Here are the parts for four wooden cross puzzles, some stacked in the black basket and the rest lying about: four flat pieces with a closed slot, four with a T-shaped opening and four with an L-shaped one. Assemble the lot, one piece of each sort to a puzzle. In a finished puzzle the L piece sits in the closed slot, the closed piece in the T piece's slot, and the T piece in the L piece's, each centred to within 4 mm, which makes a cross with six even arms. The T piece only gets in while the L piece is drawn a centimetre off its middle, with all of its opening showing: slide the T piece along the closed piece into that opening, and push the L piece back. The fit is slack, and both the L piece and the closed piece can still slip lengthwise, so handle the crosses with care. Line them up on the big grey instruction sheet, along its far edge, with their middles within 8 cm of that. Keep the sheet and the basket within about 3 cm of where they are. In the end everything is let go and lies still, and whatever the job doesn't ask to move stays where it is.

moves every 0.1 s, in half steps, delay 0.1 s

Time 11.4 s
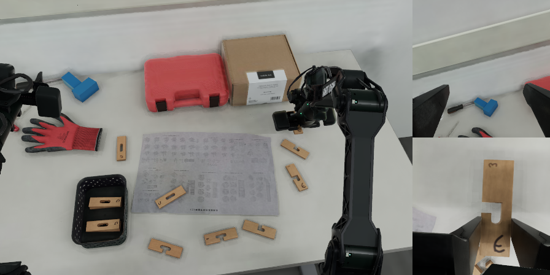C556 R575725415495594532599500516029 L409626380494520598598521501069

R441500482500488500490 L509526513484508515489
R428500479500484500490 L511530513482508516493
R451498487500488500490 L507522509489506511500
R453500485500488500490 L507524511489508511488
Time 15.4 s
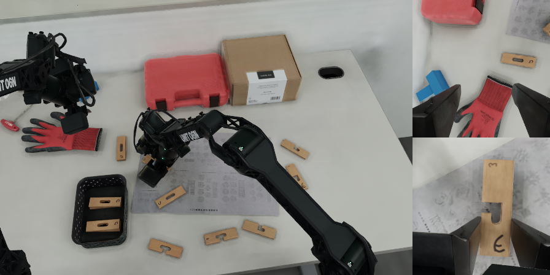C556 R468731383472594518553500585029 L423676402521587545529538412047

R486508499 L504510502496506502500
R488506499500498500490 L504508502
R488506499 L504506502498504502500
R490506499500498500490 L504506502
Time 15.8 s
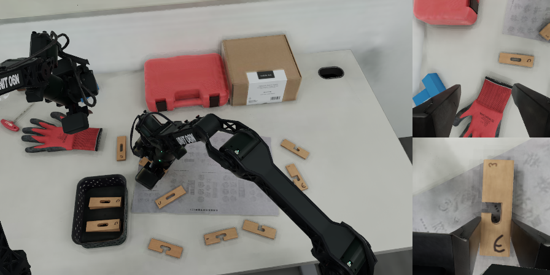C556 R466733383472595517552500586029 L424678402522588542526536411047

R490506497 L502508502496504502500
R492506497502498500490 L502506500
R494502499
hold
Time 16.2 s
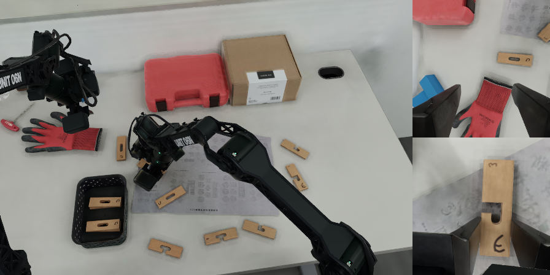C556 R464735382472594517550500586029 L424679403522589540524535409047

hold
hold
R500500500500500500519
R500500502500500500519
R500500500500500500517
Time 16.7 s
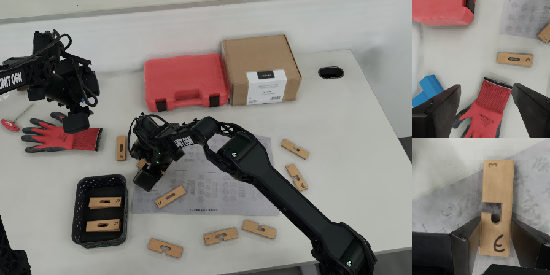C556 R464735382472594517550499586029 L424679403522589540524535409047

hold
hold
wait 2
R502480496498496500500
R502458496500492500500
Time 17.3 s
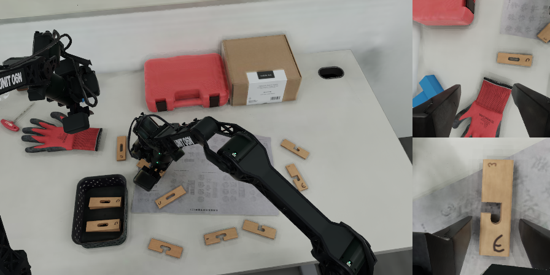C556 R464734382472595517550499587046 L424679403522589540524535409047

R511462487500478496500 L506512497498506500500
R518474480501468494500 L513524493494512499500
R522488476499464494500 L527544489488522501500
R522494478499464494500 L535556487486528503500
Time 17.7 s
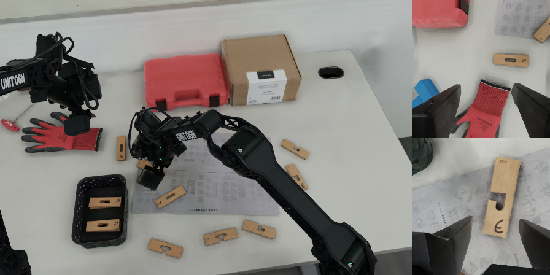C556 R467728379472595512535498594046 L426683402524590536519532407047

R513496487500476498500 L525540490490520503500
R513498487500478498500 L525542488490518501500
R518502484498474498500 L531550487488524499500
R514500485498476498500 L527546487490522499500
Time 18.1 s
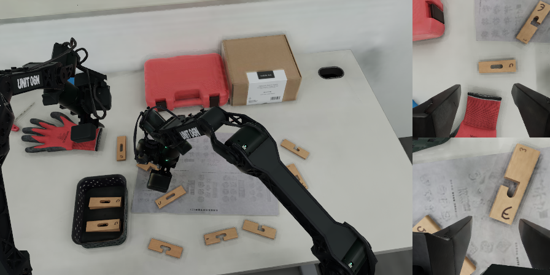C556 R470727376473596506517499598046 L431692399528593524504524403047

R514500485500476498500 L529546487490522499500
R516498483500474500500 L533552487488526499500
R514502483498476500500 L527546487488522501500
R514500485498476500500 L529548487488522499500
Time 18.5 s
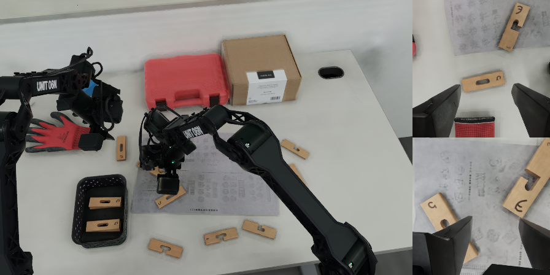C556 R473727373473596500499500600046 L438703396532594511487516402047

R516500483500472500500 L533554487488524497500
R516502483500476500500 L529548487488522497500
R514500485500476502500 L531548487488524497500
R518500484500474502500 L533554487488524497500
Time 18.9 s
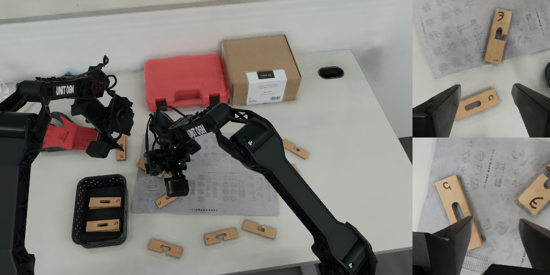C556 R476728370473596495482501598046 L444712393534594498472508404047

R516498485500476502500 L527548487490522497500
R513500487498480502500 L525542488490518497500
R511500487498482502500 L523534492492516497500
R509500489500484502500 L521532492492514497500
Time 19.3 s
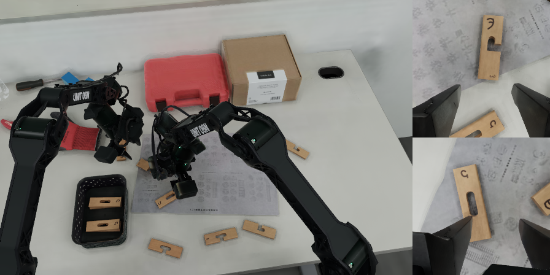C556 R479727367473596489467501594046 L449722390535593487459502409047

R507500493500486502500 L519524492494512495500
R507500495500490502500 L513518495496510498500
R505500494500492502500 L509516495496508500500
R507500493500490502500 L506508499
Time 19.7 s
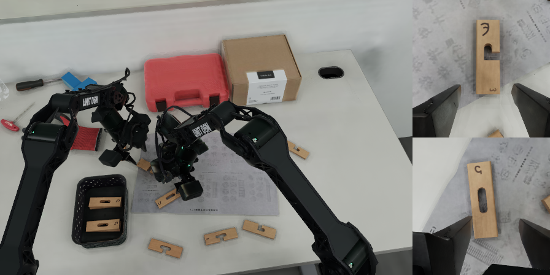C556 R480728366473595486458501591046 L452727389536591480452500412047

R507498493500488504500
R509500493500486504500
R509500493500486502500
R509500491500486502500
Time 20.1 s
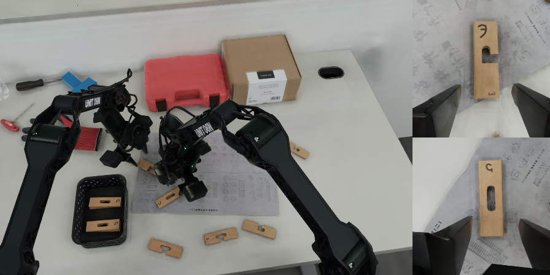C556 R482728364472595483451501587046 L452728388536591478451499413047

R507500493500490502500
R502500496
hold
hold
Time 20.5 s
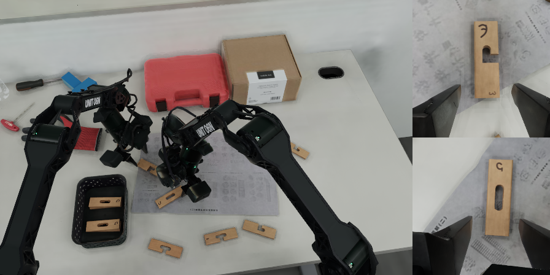C556 R483728363472594481445500584046 L452728388536591478451499413047

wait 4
R498510504 L500510500
R497520506 L498516500
R497522508500502500500 L498520498
R498518504 L498514498
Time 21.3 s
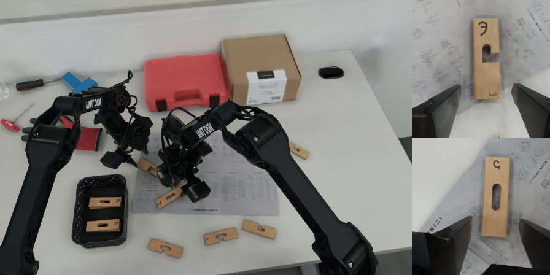C556 R482729363472594482445500584046 L452729388536591478451499413047

R500514504 L498512500
R500512502 L498514500
R500512500 L498514500
R500512498 L500512500
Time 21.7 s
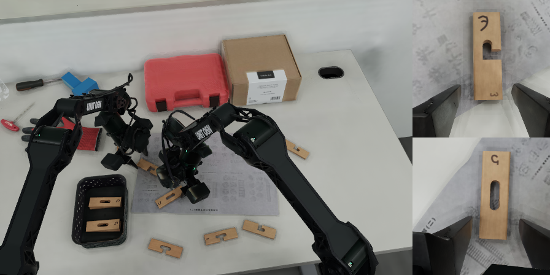C556 R482732364472594482446500584046 L452732388536591479451499413047

R500514500 L500514498
R502512500 L500510500
R502504500500500500460 L500506498500500500460
R502500500500500500460 L500502500500500500460
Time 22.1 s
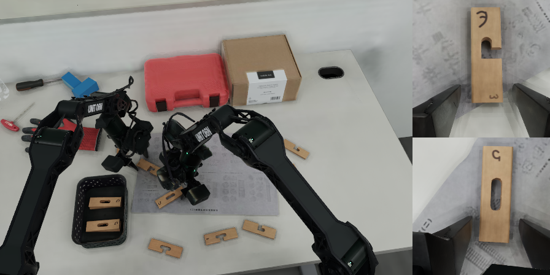C556 R482735364472594482446500584041 L452734388536591478451499413041

R500502498500500500466 L500502498498500500465
R500500498500500500473 L500500500500500500473
R500502498500500500473 L500500500500500500473
R502502498500500500473 L500502498500500500473
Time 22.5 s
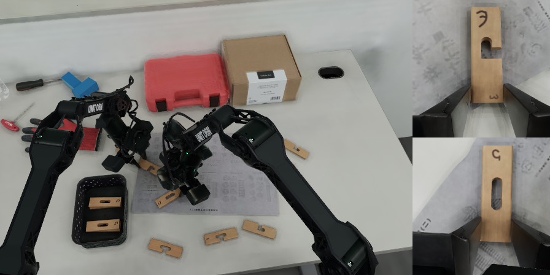C556 R482735364472594482446500584028 L452734388536591478451499413028

hold
hold
hold
hold
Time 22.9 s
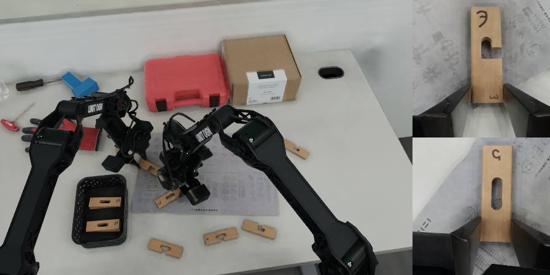C556 R482735364472594482446500584028 L452734388536591479451499413028

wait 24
R500478502
R500458500
R502438496507498507490
R503428492517496512490
R503444492517496512490
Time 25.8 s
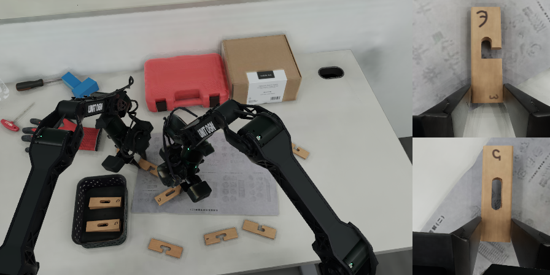C556 R483726363470594485446496584028 L452734388536591479451499413028

R501446490521492514490 L498480498
R506440482526490519490 L498460498498500498490
R506436480530490521490 L506438482491502491490
R506440482530490521490 L512424465483506484490
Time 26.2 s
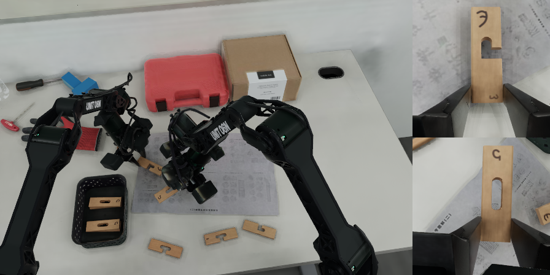C556 R484716361462592495443481580028 L452731388536591479451499413028

R506444482530492521490 L517430451478508478490
R506444482532492523490 L518442445477508474490
R506442482532492523490 L518450441477504472490
R506442484530492521490 L518454441477504472490
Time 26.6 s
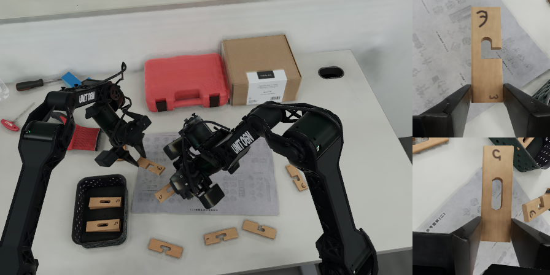C556 R485704357448585511443456570028 L455718380547581465447494416028

R506442484532492521490 L518454441479502472490
R506442482532492521490 L518454440479500470490
R502444482532492521490 L518454441479496470490
R499446486532494521490 L520454440479494470490
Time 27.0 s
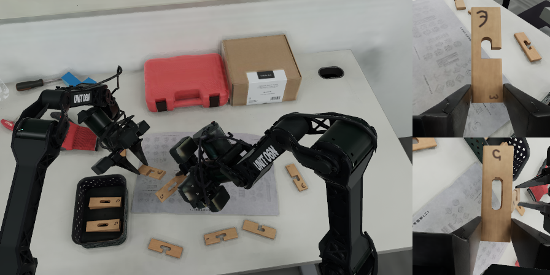C556 R487692353434570526449432553028 L459707367563561452445492417028

R490468495523496514490 L512472465488496483490
R485488505513498509490 L505490488495498493490
R483496508508498505490
R485498505506498505490
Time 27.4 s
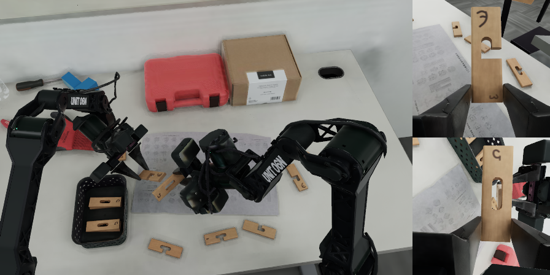C556 R485687352427560533454422541028 L461702361570550450446492416028

R487496507508500505490
R487498507508500505490
R487500505506498505490
R491498505
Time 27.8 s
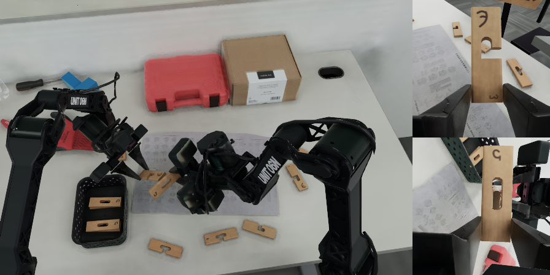C556 R483686353425557535456419538028 L461702361571550450446492416028

R496496502
R496496502
hold
R498496502
R498496502
R498498502
hold
R498496502
hold
hold
R498498502
R498498502
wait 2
R493508509
R486518517500502498490
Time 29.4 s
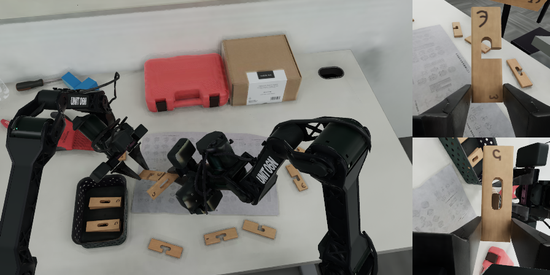C556 R482687353424556534456418537028 L461702361571550450446492416028

R488516517
R493508513
R499504510
R501500510
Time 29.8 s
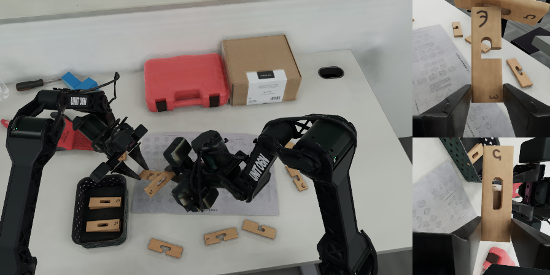C556 R479689356425556535456418537028 L461702361571550450446492416028

R503498512
R505496513
R503496510500496502490
R501498510498492502490
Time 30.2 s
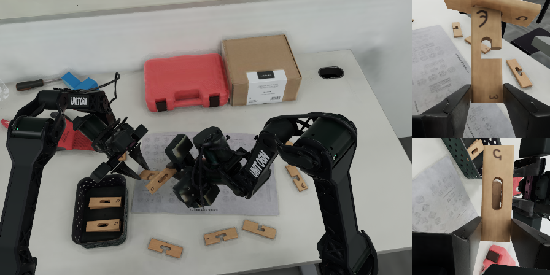C556 R480689358425556535456418537028 L461702361571550450446492416028

R497500510493484507490
R493504507487478509490
R493506507487478511490
R493506505489480509490
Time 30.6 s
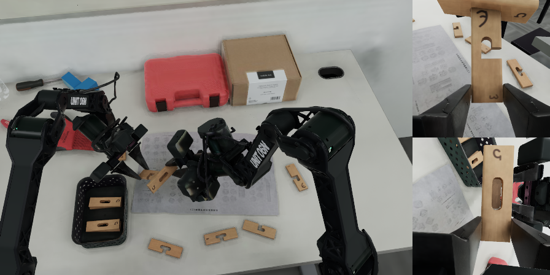C556 R479690359419555522455419537028 L461702361571550450446492416028

R495508506491480509490
R492506503495488506490
R492506501
R494504499
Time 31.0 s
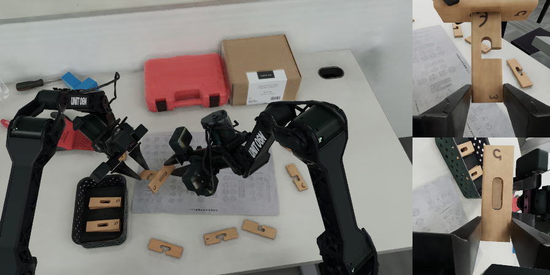C556 R478691360415551511456418537028 L461702361571550450446492416028

hold
hold
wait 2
R490508503502500500490
R481514510504502500490
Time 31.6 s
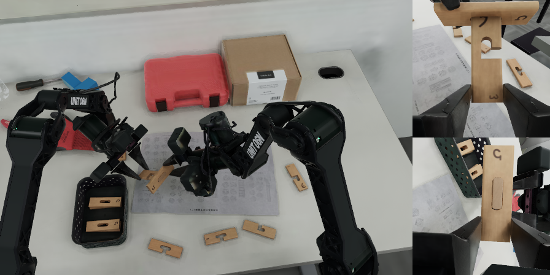C556 R477692361415551511456418537028 L461702361571550450446492416028

R470520515
R470522517
R481514512
R483510510
